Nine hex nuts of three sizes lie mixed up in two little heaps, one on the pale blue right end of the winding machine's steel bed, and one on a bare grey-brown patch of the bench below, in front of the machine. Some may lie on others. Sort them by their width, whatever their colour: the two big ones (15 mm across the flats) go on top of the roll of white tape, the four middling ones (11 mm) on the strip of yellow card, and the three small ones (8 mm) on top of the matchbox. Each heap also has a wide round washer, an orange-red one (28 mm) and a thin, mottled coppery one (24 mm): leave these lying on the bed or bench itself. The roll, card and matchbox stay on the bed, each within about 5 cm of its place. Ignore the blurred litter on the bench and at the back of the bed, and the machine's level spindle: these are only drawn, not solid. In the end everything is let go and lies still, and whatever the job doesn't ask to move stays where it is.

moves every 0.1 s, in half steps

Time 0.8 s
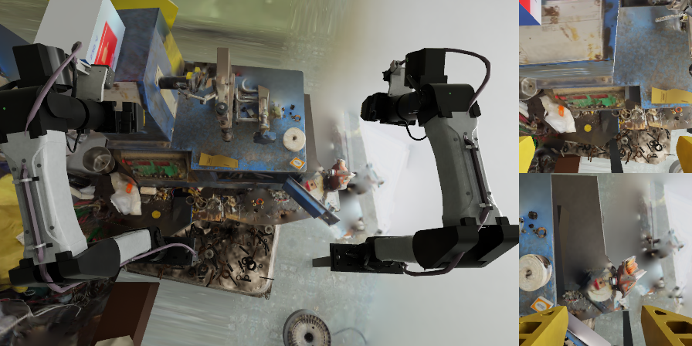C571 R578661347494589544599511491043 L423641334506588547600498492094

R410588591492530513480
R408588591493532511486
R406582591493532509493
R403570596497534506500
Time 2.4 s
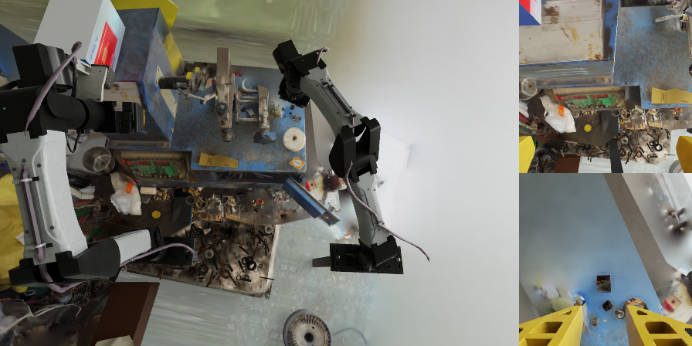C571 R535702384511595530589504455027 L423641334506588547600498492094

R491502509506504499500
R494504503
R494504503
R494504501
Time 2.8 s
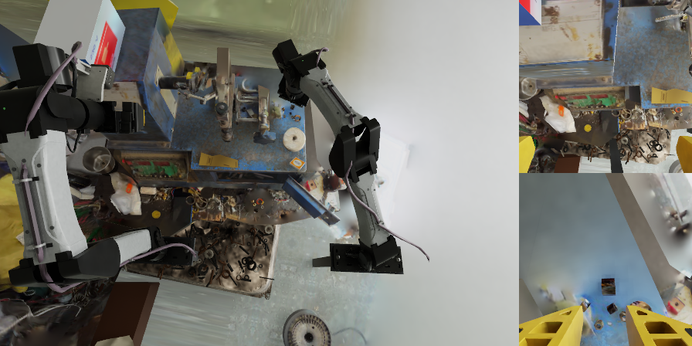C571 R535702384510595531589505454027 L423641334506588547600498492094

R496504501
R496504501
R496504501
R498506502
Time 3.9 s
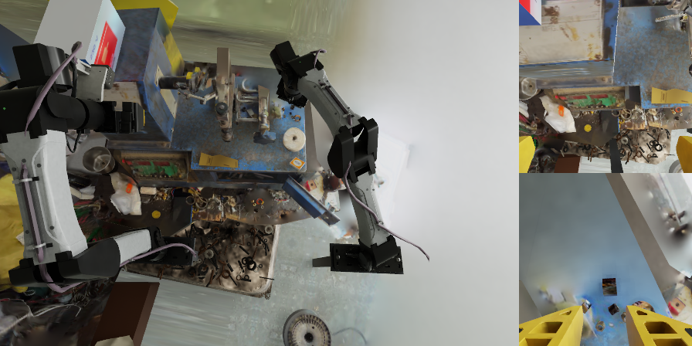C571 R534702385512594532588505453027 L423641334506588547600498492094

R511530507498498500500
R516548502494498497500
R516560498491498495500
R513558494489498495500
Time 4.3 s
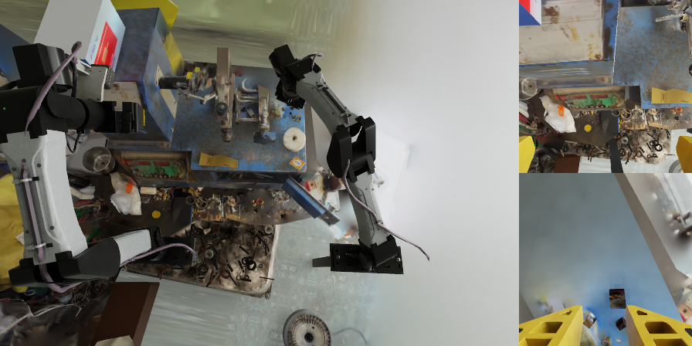C571 R533708386512594532588505453027 L423641334506588547600498492094

R513550494491498495500
R513534496492498497500
R513522496494498497500
R513518496494498497500
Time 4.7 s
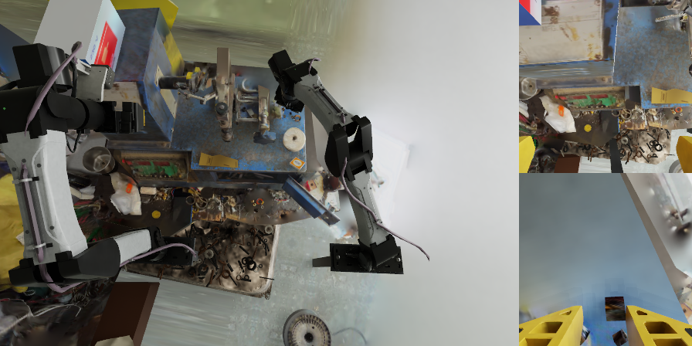C571 R534712386513595530588503453027 L423641334506588547600498492094

R513516496494498497500
R512518498494498497500
R512518498494498497500
R512518498494498497500
R512518498494498497500
R512518498
R510518497
R510516497
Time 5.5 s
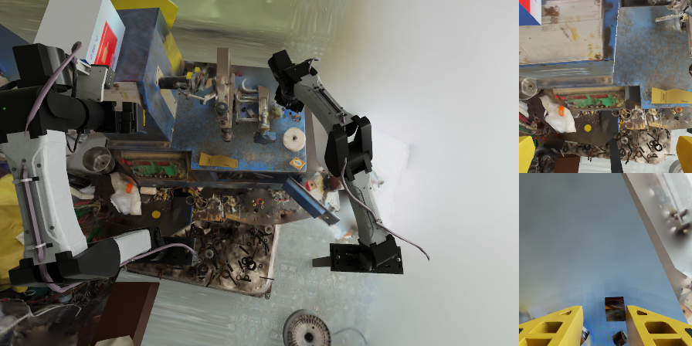C571 R534713386513595530589502454027 L423641334506588547600498492094

R510516497
R510516497
R510516497
R509516495
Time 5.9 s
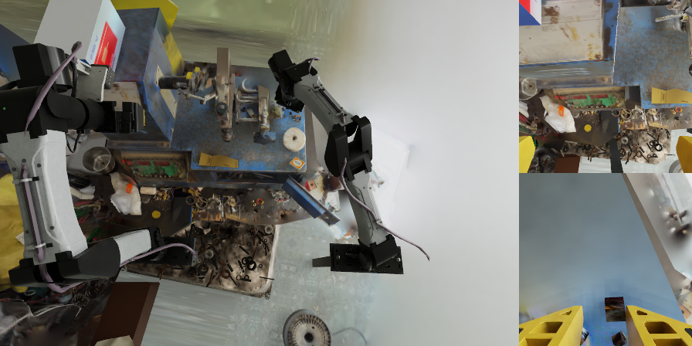C571 R534713386513595530589502454027 L423641334506588547600498492094

R509516495
R509516495
R509516495
R507516495
R507514495
R507514495
R505514495
R505514495
R503514494
R503514494
R503514494
R503514494
R503514494
R503514494
R503512494
R503510494
R503506494
R503502494
R502494496
R502488496
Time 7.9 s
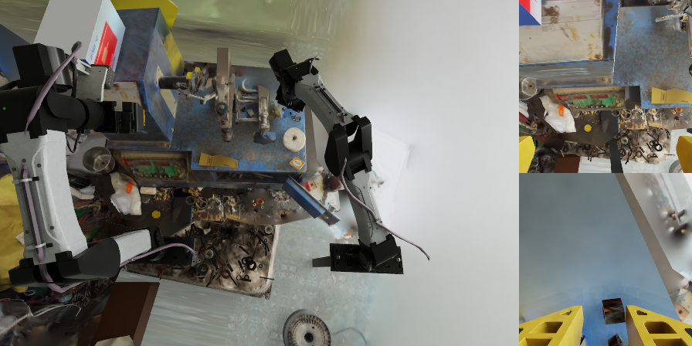C571 R535713385514595528589500454026 L423641334506588547600498492094

R500480498
R491464505
R484444512511498505500
R484440512513498508500
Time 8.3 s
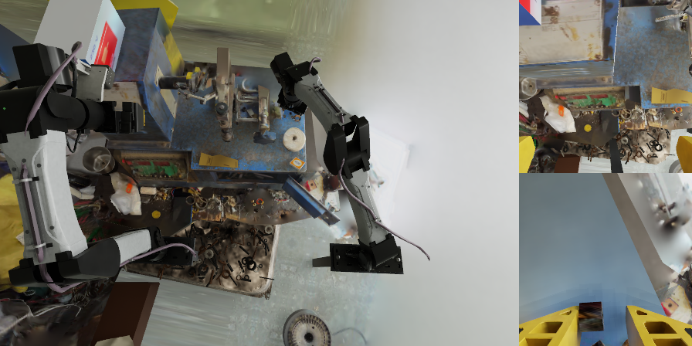C571 R537716384517596523588496453026 L423641334506588547600498492094

R484442512513498508500
R484442512513498508500
R484442512513498508500
R484442512513498508500
R484442512513498508500
R484444512511498507500
R487444510511498505500
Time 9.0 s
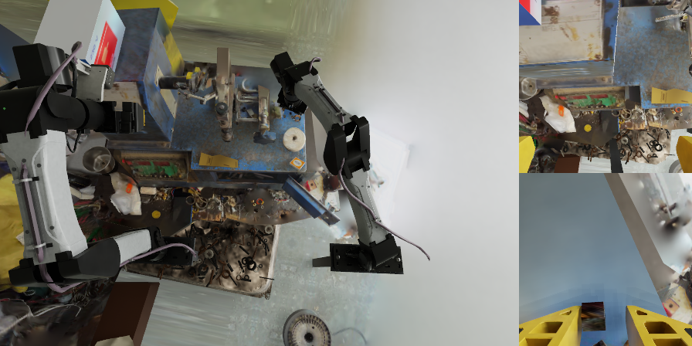C571 R537715384516596524589497454026 L423641334506588547600498492094

R487446510511500505500
R489456507509500505500
R493474505
R496494499
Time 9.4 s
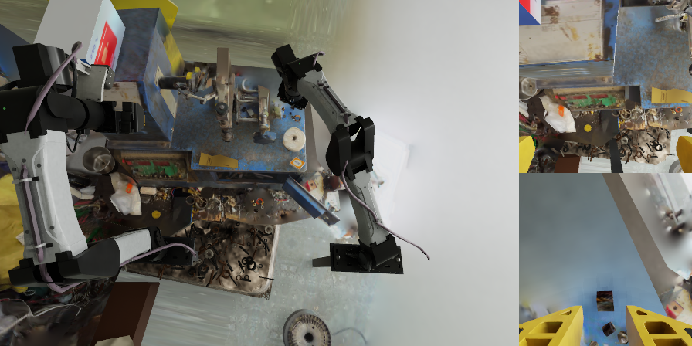C571 R536708386513595529589502454026 L423641334506588547600498492094

R498508498
R498510498
R500510498
R500510498
R500508498
R500510498
R502510498
R502508498
R500508498
R501516496498498498500
R501522496501496496500
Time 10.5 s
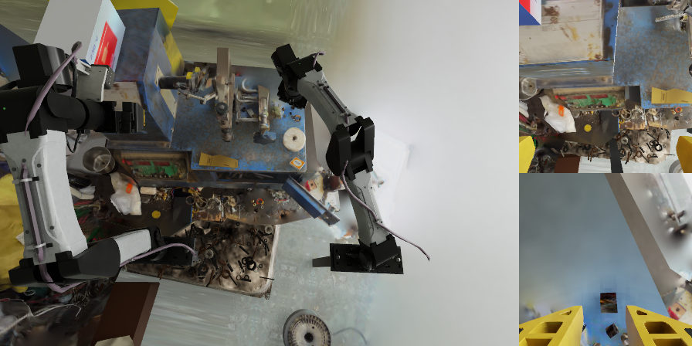C571 R535709386513595530589503454026 L423641334506588547600498492094

R501532494497496496500
R503526490497496496500
R501516496499496496500
R501520492497496496500
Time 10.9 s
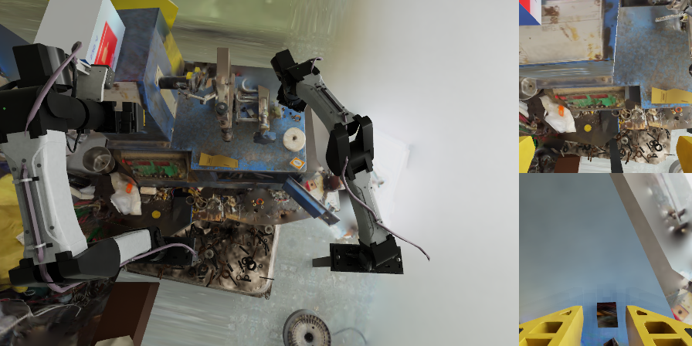C571 R535713386513595529589502454026 L423641334506588547600498492094

R501512494497496496500
R501514494497496496500
R501516494497496496500
R501516494497496496500
R501516494497496496500
R501516494497496496500
R501516494497496496500
R503516494497496496500
R501514494497498496500
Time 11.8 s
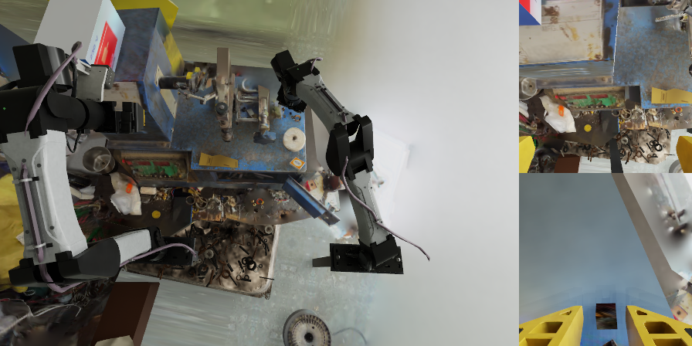C571 R536714386513595529589501455026 L423641334506588547600498492094

R501512496
R501510496
R500510498
R502510496
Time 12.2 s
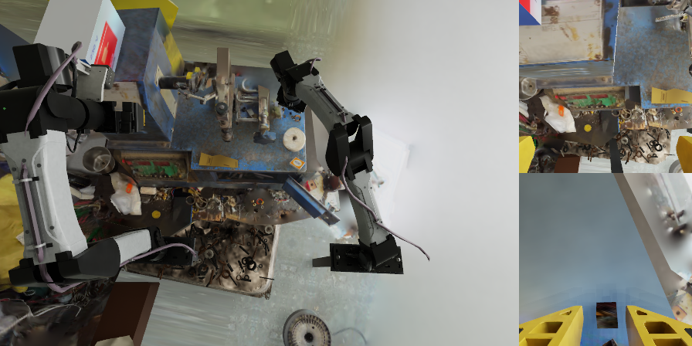C571 R535714386514595529589501455026 L423641334506588547600498492094

R502510498
R502506498
hold
hold
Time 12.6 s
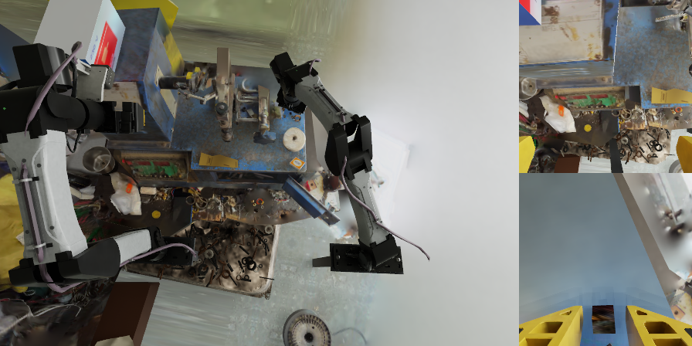C571 R536715385515595528589499455026 L423641334506588547600498492094

hold
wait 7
R500498502500500500495
R500498502500500500495
R498496504502500500491
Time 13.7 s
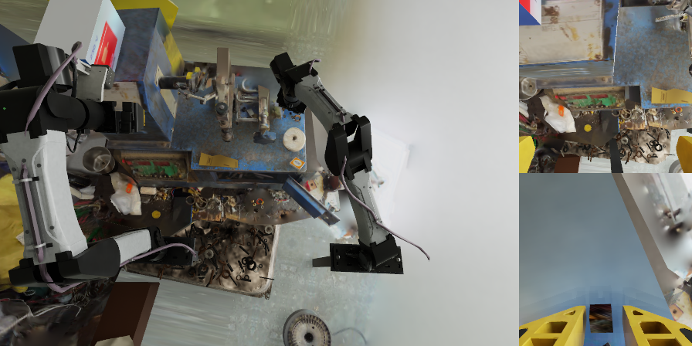C571 R536716385515595527589498455020 L423641334506588546600498492094

R498496504502500500491
R498496504502500500491
R499496504502500502494
hold
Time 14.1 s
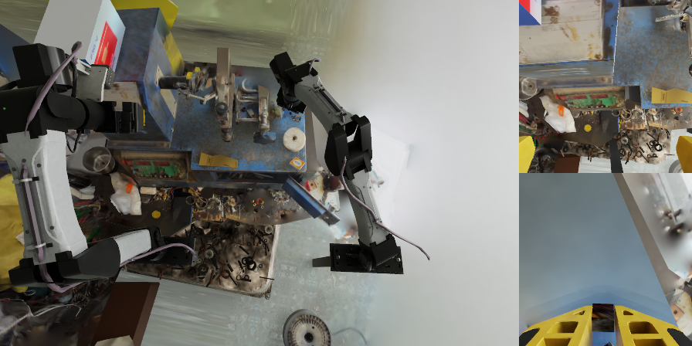C571 R536715385515595527589499455012 L423641334506588546600498492094

hold
hold
hold
hold
R500490500502500500495
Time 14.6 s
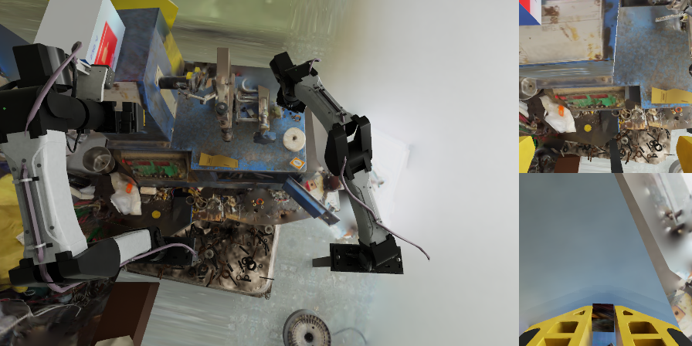C571 R535715385515595528589499455012 L423641334506588546600498492094

R500482500502500502506
R500468498504500502500
R500452498506500503500
R507430493505500505500
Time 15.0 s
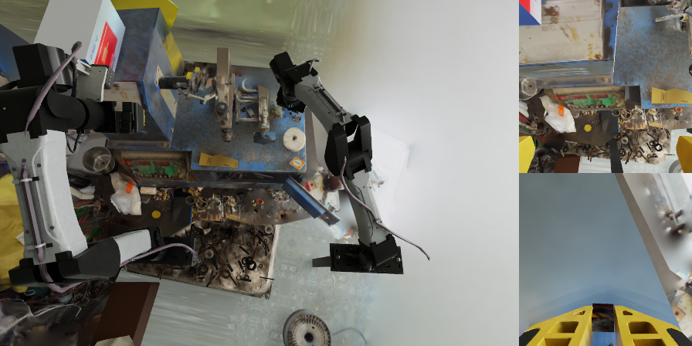C571 R536715385515595528589499455011 L423641334506588546600498492094

R512410487503500506500
R522402469502500512500
R528404455504500519500
R524414420502500516500
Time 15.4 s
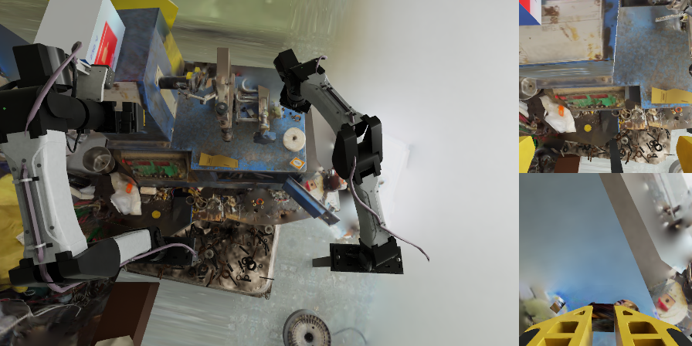C571 R538707379512596526590501456011 L423641334506588546600498492094

R524428394499500510500
R506446372500500502500
R492458362502500498500
R479478382504500497500
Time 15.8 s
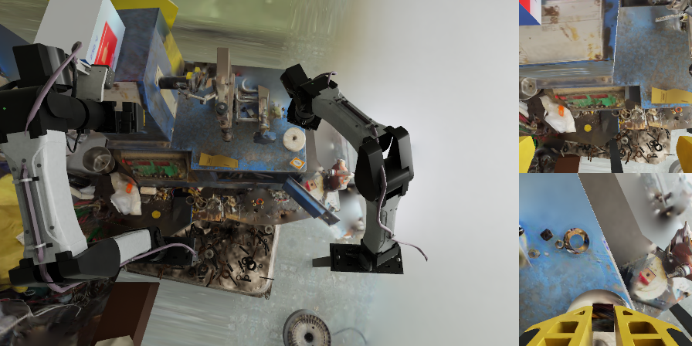C571 R539701359511596524591500459011 L423641334506588546600498492094

R483494411507504495500
R500508452506508497500
R510514471506510497500
R510506487506508499500
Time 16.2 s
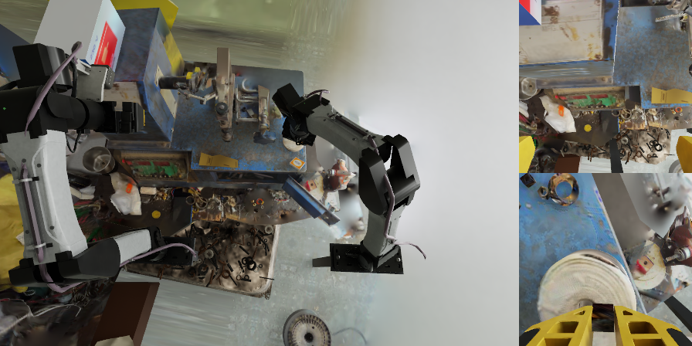C571 R537705350513596525591498459011 L423641334506588546600498492094

R507498489506506499500
R505492493506506501500
R505492493506504501500
R505486493506504501500
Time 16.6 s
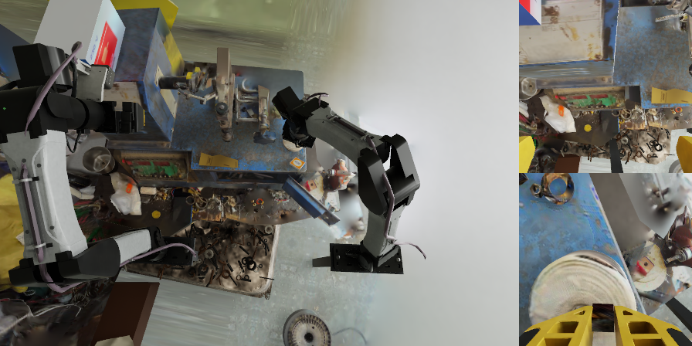C571 R538707350514596526591498458011 L423641334506588546600498492094

R505486493
R505484491
R505484491
R505484491
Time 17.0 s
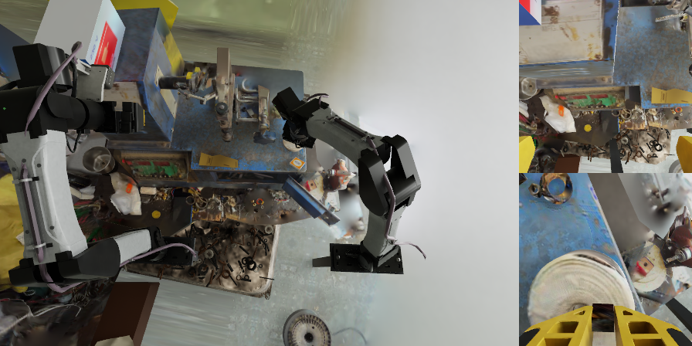C571 R538707350514595526591498458011 L423641334506588546600498492094

R503486494
R500488498
R500492500
hold
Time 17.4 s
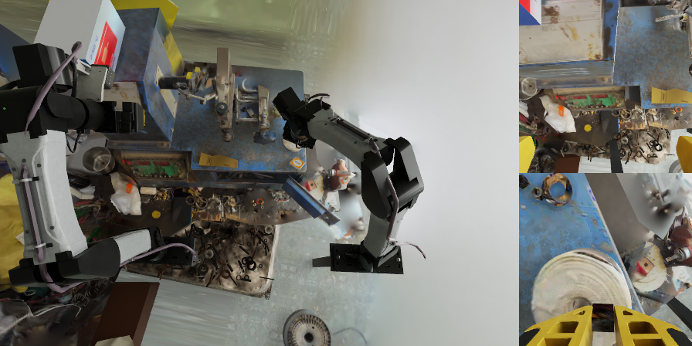C571 R538705350514595528590500457011 L423641334506588546600498492094

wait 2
R500504498
R500508498496500499500
R500510498
R500510500
R500510500
R500510500
R500510500
R500510500
R500510500
R500510500
R500510500
R500510500
R500510500
R500510500
R500510500
R500510500
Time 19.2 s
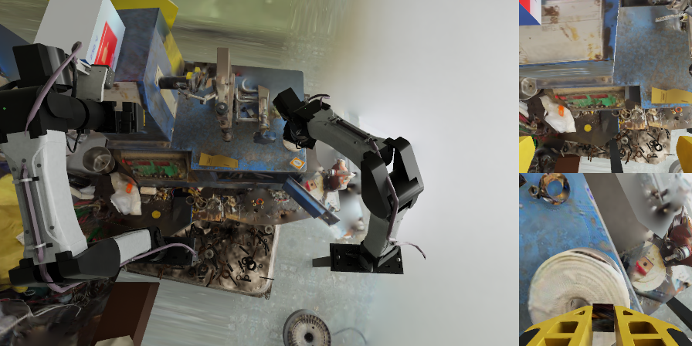C571 R538706349514595527590499457012 L423641334506588546600498492094

R498508500
R498504500
hold
hold
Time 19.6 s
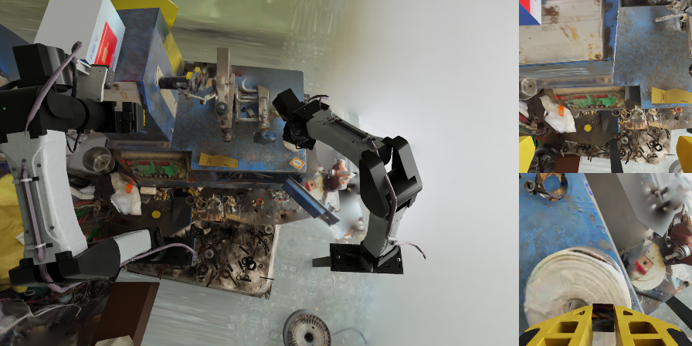C571 R538707349514595526590499457012 L423641334506588546600498492094

hold
R500498502500500498514
R500498502500500498511
R500498502500500500505
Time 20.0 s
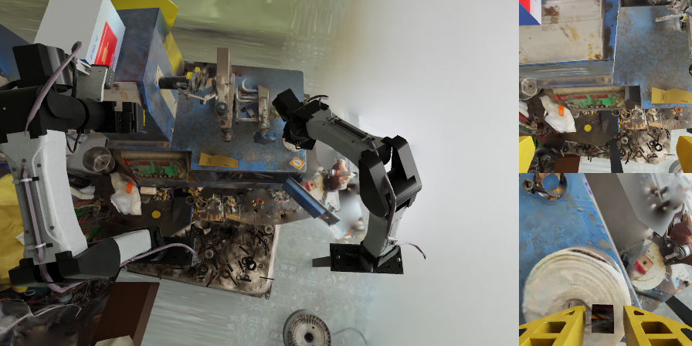C571 R538707349514595526590498457023 L423641334506588546600498492094

R500496502
R500494502
R500494502
R500496502
R499494504
R498488504504500501500
R497480506
R497470506508500503500
R499462506509500505500
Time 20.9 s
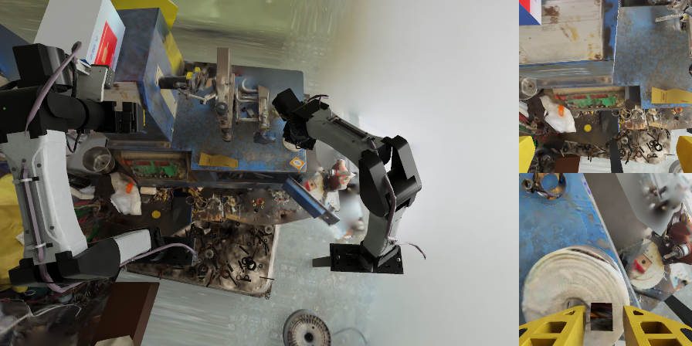C571 R538707349515596526590498457023 L423641334506588546600498492094

R499452506511500505500
R499440504513500508500
R499422506513500508500
R499410508511498507500
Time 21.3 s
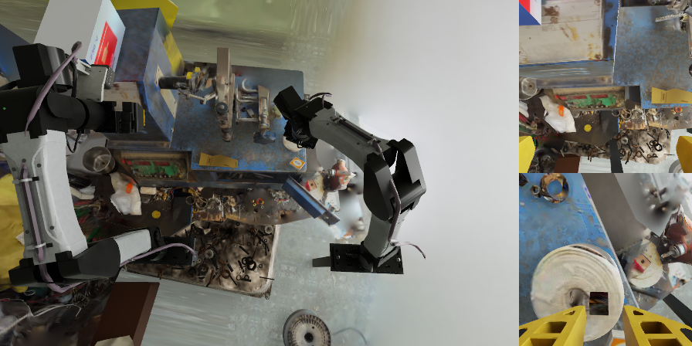C571 R538702348514595527590499457023 L423641334506588546600498492094

R502412533507488511493
R506420551504478517493
R506448581500454516500
R501484599496434512500
